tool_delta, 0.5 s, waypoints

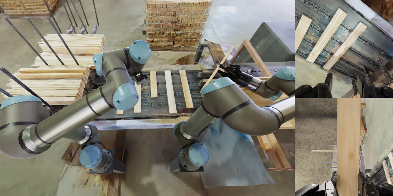R 436 612 585, -78 0 62, 0 100 0, 36. L -120 565 500, -29 86 41, -82 -1 -57, 45. Camera 1041, -2 85 53, 100 2 0

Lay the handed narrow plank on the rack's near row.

R402501691500458500464 L573373458532500555499
